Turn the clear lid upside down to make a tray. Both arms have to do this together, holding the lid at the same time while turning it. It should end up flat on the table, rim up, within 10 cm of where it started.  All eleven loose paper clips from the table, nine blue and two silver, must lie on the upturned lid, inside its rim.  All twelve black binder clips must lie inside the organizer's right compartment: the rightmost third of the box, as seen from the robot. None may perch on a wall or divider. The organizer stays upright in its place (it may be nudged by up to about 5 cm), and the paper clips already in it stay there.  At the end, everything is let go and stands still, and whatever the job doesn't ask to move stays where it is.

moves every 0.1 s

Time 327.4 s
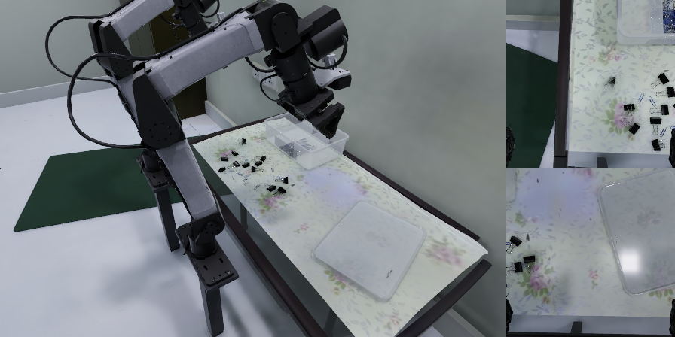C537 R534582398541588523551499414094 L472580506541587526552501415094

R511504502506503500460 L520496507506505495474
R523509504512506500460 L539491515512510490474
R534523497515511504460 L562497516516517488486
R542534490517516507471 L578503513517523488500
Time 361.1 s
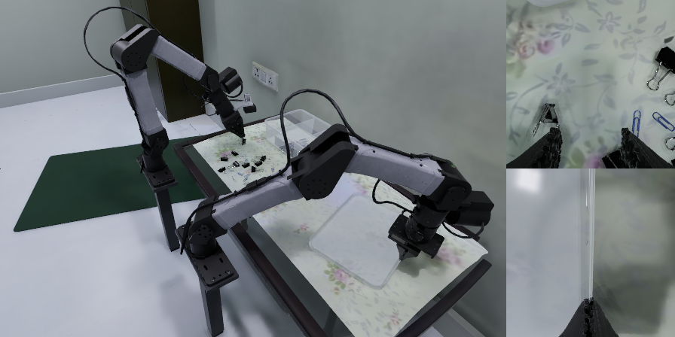C537 R590657367498600508574507433001 L490643497548587498519488403038

R491504491496499505499 L485510524513497509500
R491504493496500505499 L488507518511497508500
R491503494497500504499 L490505515509497506500
R491504495497501504499 L492503512506496505500
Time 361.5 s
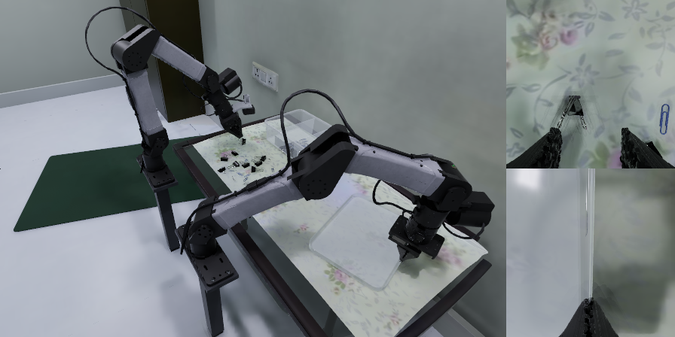C537 R590657367498600507575506434001 L488645500544589505519496402038

R491504495497501504499 L494502509504497504500
R491504495497501504499 L496501506503498502500
R491504495498501504499 L498500503
R491503495498501504499
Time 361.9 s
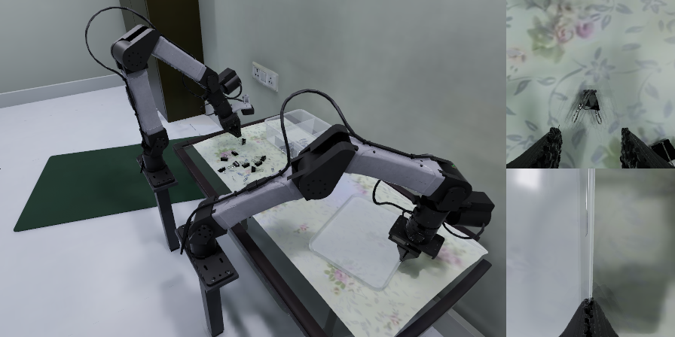C537 R590657367498600507575506434001 L487646502542590509521500402038

R491504495498501504499
R491504495498501504499
R491504495498501504499
R492503495497501504528
R493503495497501504528
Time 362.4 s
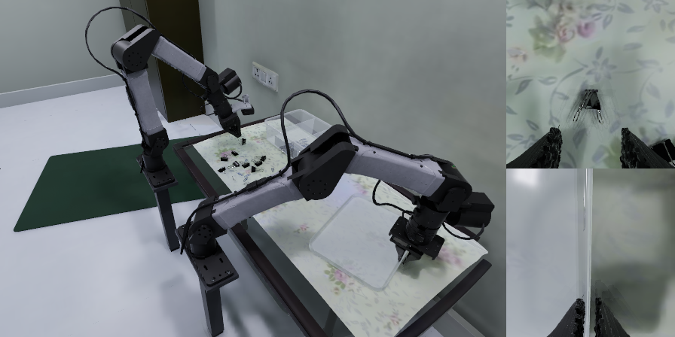C537 R590657365497600504575505434019 L487646502542590509522500402038

R495494498499501501519
R497485504501500499500
R502465505501500493500
R507445505500499487500
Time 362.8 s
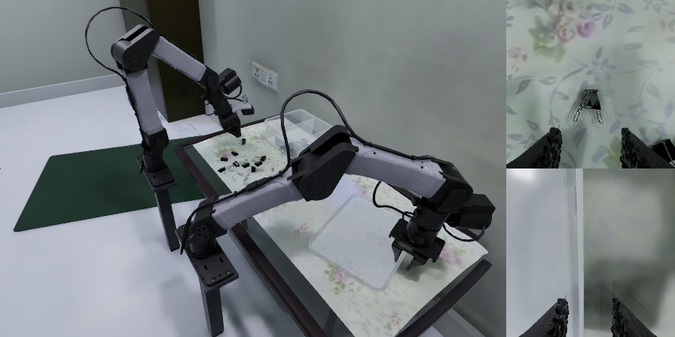C537 R589657363496600502574505433028 L487646502542590509522500402038

R510421509500497479500
R515397516500495470500
R493411535501490474500
R470437553501485481500
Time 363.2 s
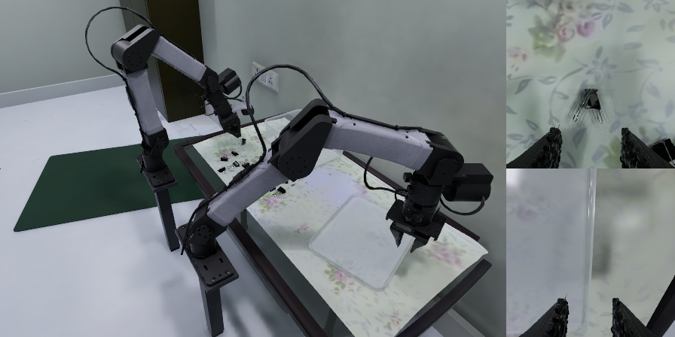C537 R583639364507600499577494437028 L486646502542590509522500402038

R451466568502481490500
R448482574503480493500
R451484571503481491500
R452480566504483489500
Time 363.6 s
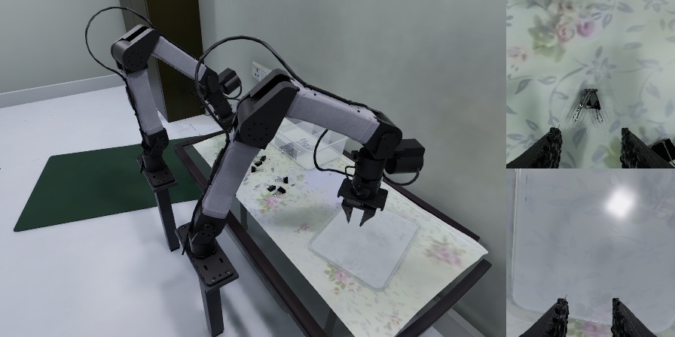C537 R559640384500600498589499455028 L487646502542590509521500402038

R454479566505484488500
R453481567506484489500
R451487568506486491500
R448491568507487492500
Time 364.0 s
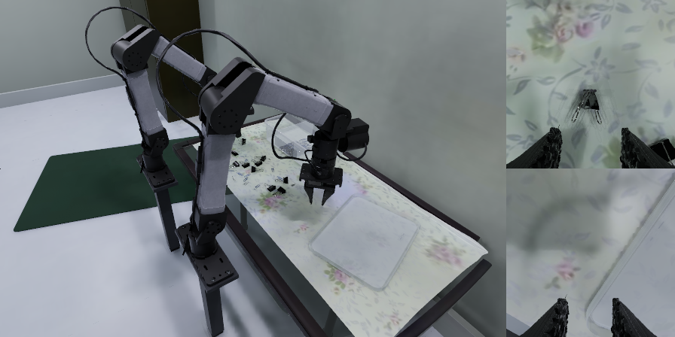C537 R542640399500600496596499474028 L487646502542590509521500402038

R447493569507487493500
R446494569508488493500
R445496569509488494500
R442499569510488496500
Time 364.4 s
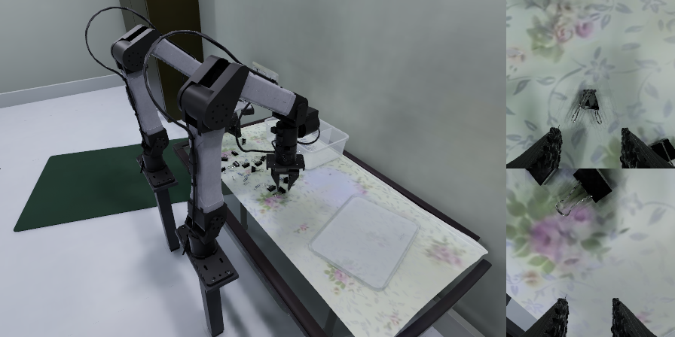C537 R519644419500600493600500498028 L487646502542590509521500402038

R441500567510488497500
R440501567510487499500
R443504561509488500500
R446506557507489502500
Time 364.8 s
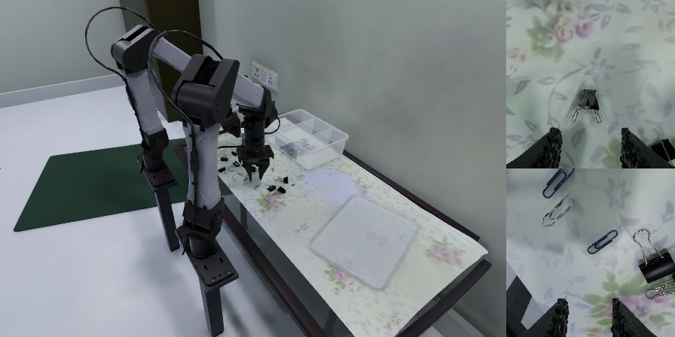C537 R499648434502600491598500520028 L487646502542590509521500402038

R456502553509492502500
R463496552511494502500
R471492546512497502500
R475491540511498503500
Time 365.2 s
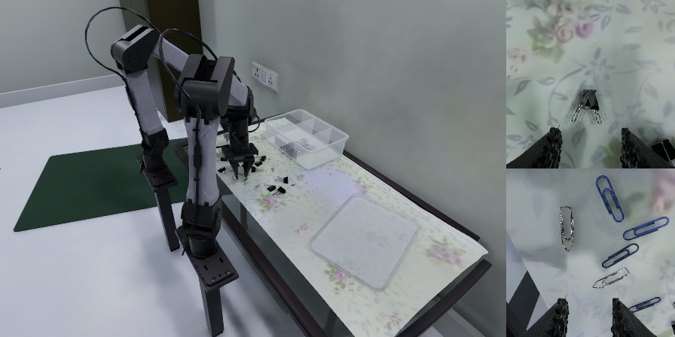C537 R490652442503599489595501530028 L487645502542590509521500402038

R482489533511500503500
R486488528511501503500
R488487524511502503500
R489487524511502503500
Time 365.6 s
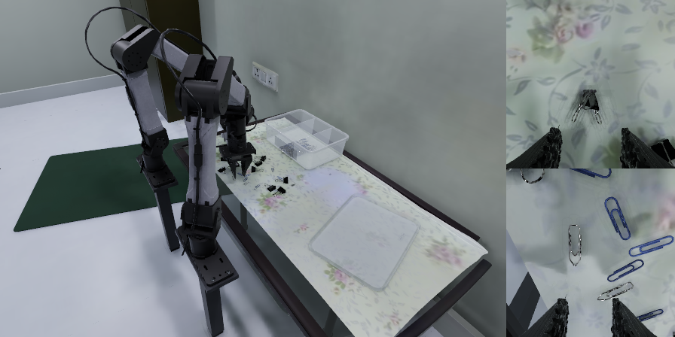C537 R488652444503599489595501531028 L487645502542590509521500402038

R489487524511502503500
R489487524511502503500
R490488521510501503500
R492490515508501503500
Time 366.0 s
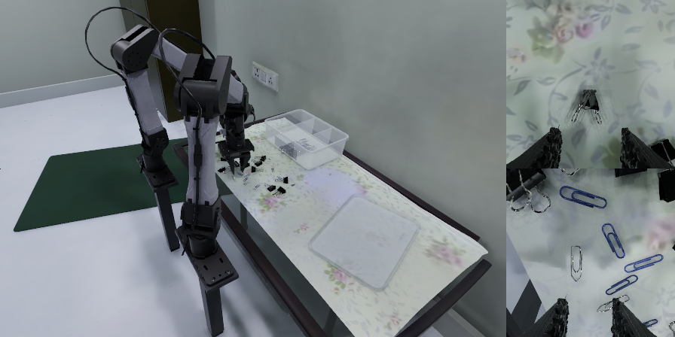C537 R487651448503600494595499530028 L487645502542590509521500402038

R495492509506501502500
R498493505504500501500
R499493503
R500496501
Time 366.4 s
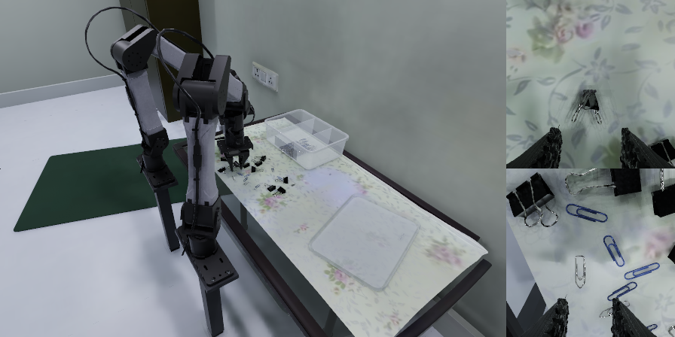C537 R486649450501600499596500529028 L487645502542590509521500402038

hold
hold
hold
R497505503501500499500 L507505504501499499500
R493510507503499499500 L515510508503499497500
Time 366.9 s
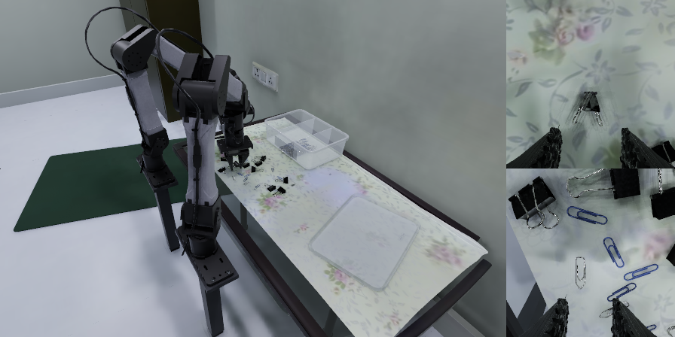C537 R485649451501600500595499530028 L488645503543590510521500402038

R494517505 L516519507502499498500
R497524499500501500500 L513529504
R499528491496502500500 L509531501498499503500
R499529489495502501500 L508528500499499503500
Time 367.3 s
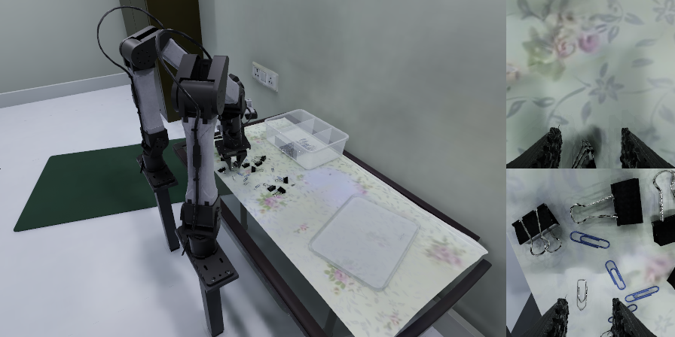C537 R484651453502600504595497531028 L490651504544589510522500402038

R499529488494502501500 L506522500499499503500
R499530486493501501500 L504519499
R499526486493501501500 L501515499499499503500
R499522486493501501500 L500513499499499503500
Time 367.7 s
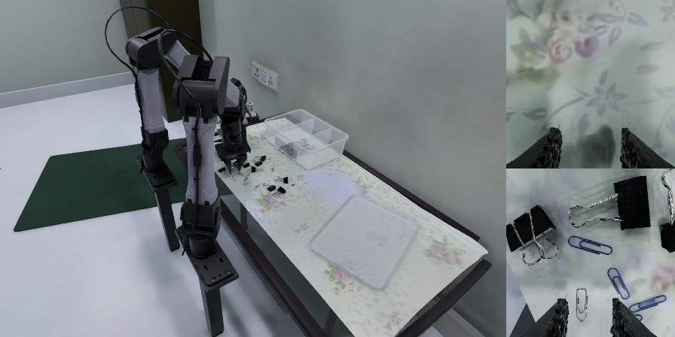C537 R484654453502600504595497531028 L492655504544589509522499402038

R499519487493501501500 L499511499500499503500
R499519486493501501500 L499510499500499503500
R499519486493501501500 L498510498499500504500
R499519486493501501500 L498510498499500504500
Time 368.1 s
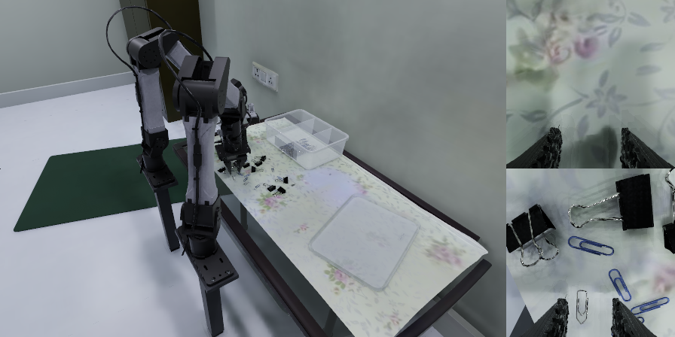C537 R484656452501600503595498531028 L492656504544589509522499402038

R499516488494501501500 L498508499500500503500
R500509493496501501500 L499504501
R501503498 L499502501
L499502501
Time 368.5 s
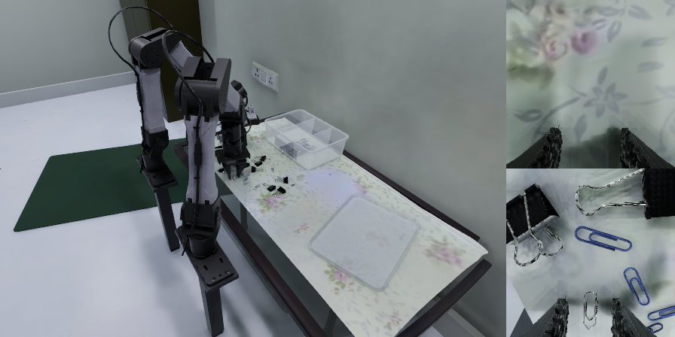C537 R484659450501600499595500531028 L492657503543590509522499402038

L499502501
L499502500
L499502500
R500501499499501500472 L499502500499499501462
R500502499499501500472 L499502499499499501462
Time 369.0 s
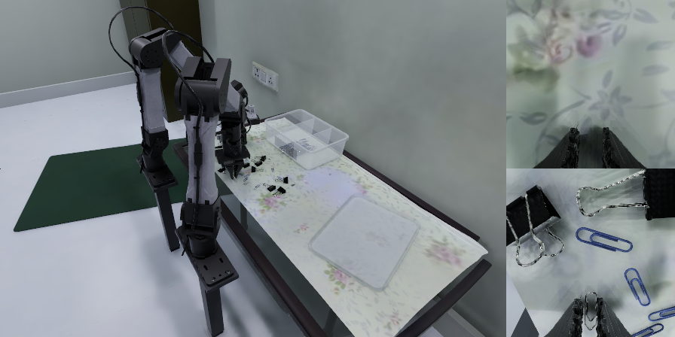C537 R483659450500600499595500530009 L492657504543590511523501403008

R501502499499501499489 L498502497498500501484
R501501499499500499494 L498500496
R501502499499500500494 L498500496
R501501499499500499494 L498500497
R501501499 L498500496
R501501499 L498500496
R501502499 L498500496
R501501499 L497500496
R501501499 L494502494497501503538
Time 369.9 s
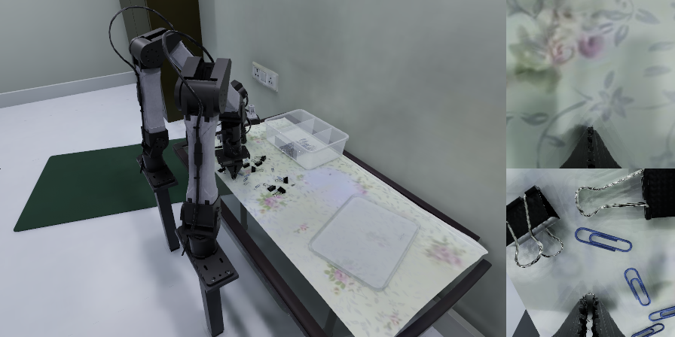C537 R483659450500600499596500530006 L492657504543590511523501403007

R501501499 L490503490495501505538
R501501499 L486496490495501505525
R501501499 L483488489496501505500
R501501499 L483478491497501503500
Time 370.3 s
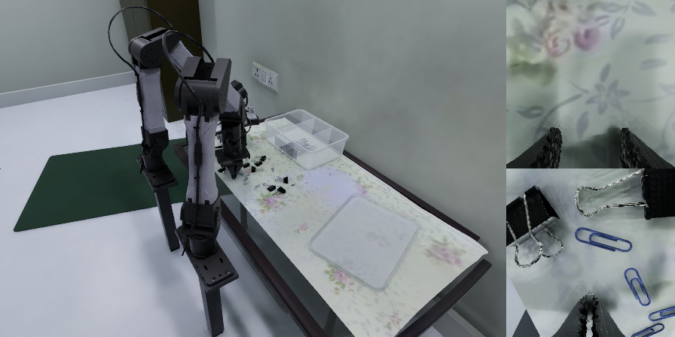C537 R483659450500600499596500530006 L491656503541591509523499403038

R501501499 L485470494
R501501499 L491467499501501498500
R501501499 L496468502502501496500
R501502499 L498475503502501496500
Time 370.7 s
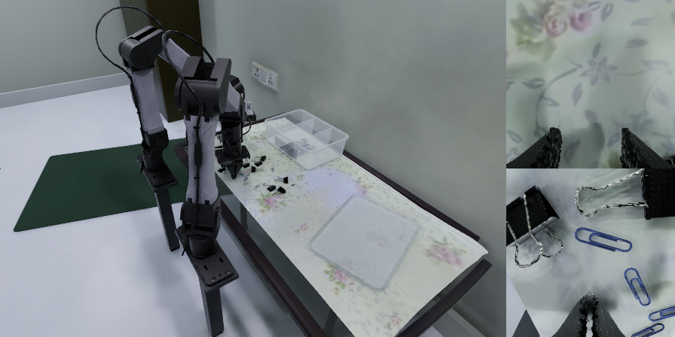C537 R483659450500600499596500530006 L488651501540591509523499403038

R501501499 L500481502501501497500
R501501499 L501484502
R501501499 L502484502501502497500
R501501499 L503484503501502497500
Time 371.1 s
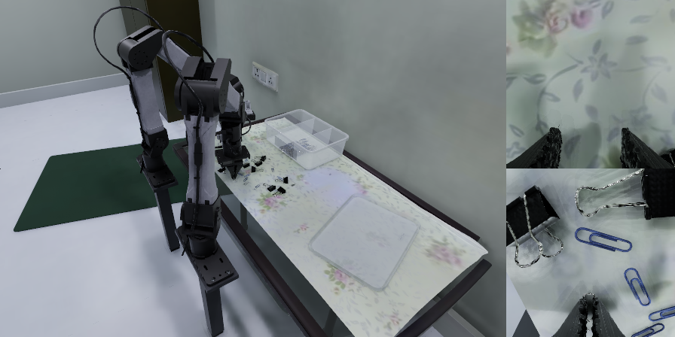C537 R483659450500600499596500530006 L487651501539592508523499403038

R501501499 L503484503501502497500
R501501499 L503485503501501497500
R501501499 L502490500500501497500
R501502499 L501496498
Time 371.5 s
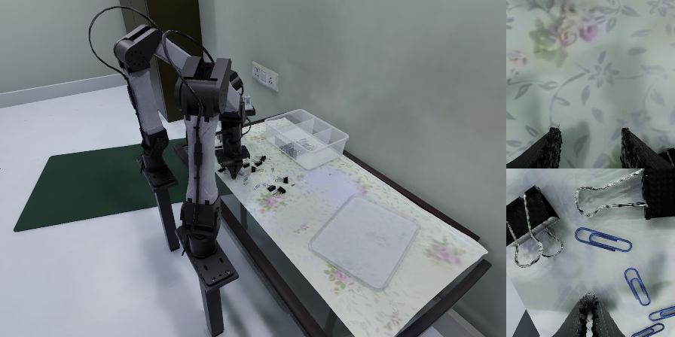C537 R483659450500600499596500530006 L488647503541590510523500403038

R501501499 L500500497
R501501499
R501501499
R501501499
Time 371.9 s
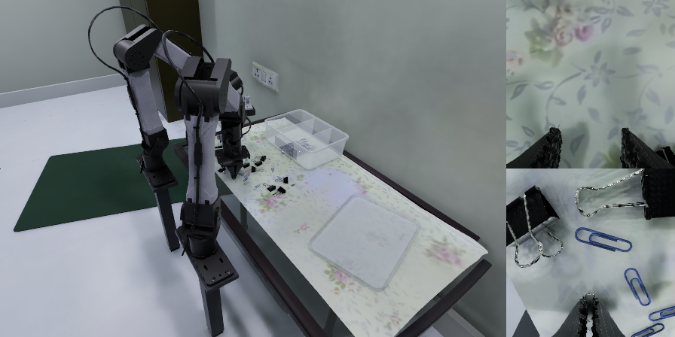C537 R483659450500600499596500530006 L488647502542590509522499403038

R501501499
R501502499
R499492487494500500494 L479503494497501512500
R497482476489500501494 L459506488493502524500
R501461483493501501494 L454499496493501529500
R506440497500503499494 L456494505495500531500
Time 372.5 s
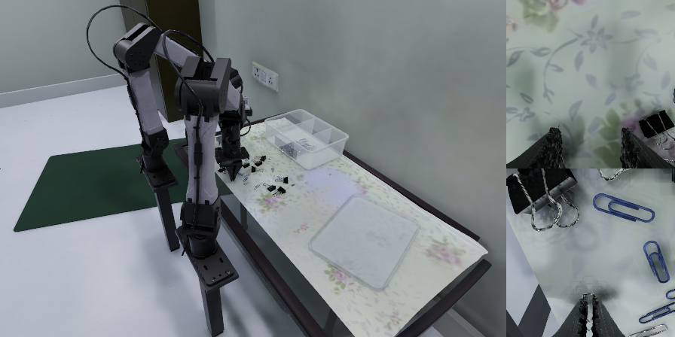C537 R483657446499600492596503529006 L482646500531595504521497402038

R530439490505513498494 L461498509496500529500
R552445471506523498494 L463506507495500528500
R568461448501532499494 L467512503495500524500
R569473439499535500494 L473512502496500520500
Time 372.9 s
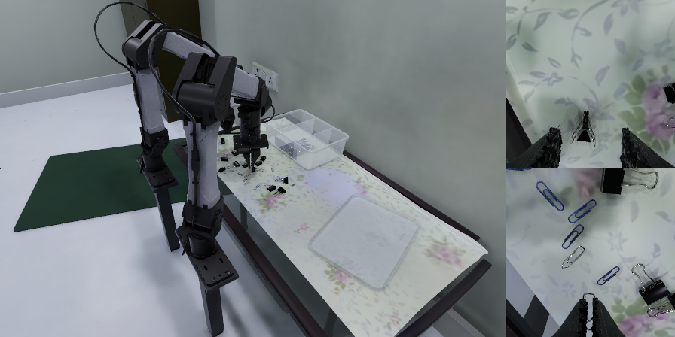C537 R501642441500600500600500503006 L476643505511599501522499403038

R564482437497534501494 L480510501498500515500
R563483439498534500494 L485507501499500511500
R564484441499535499494 L488507501499500509500
R565483444500535499494 L489506501499500508500
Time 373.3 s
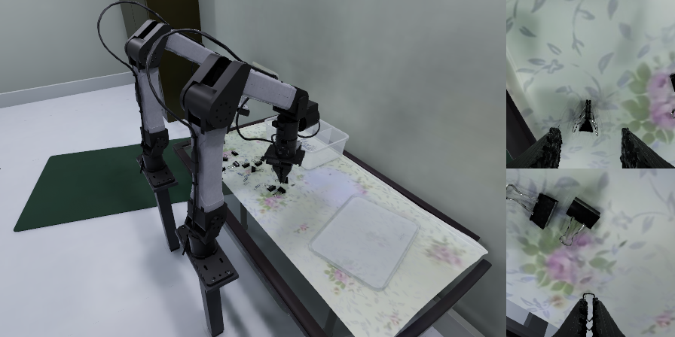C537 R523640420498600498593501462006 L474644505507600500522498403038

R568484447500536498494 L490507501499500507500
R569490448499536499494 L490507500499500507500
R565497447498536501494 L491506500499500506500
R563499446498537502494 L494503500500500504500
